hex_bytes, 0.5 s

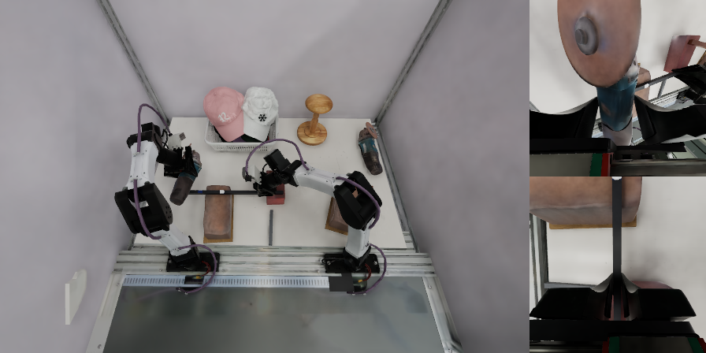R -32 887 447, -71 71 -2, -3 0 100, 14. L -317 801 490, 36 89 27, 93 -36 -4, 67. Camera 964, -1 86 51, 100 1 0

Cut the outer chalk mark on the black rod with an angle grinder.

800800800800800800FFF80D7EA81482A80D81EB21
